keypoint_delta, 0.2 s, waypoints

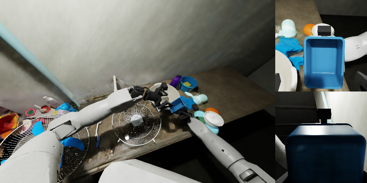R 275 536 278, -65 -75 11, -5 18 98, 69. L 194 465 294, 94 35 0, 6 -16 -98, 89. Base. Head 15 52. Camera 811, 0 79 61, 100 0 0

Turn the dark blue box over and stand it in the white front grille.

R481501495518492544520478463 L498507484501491495501500502 B500500500
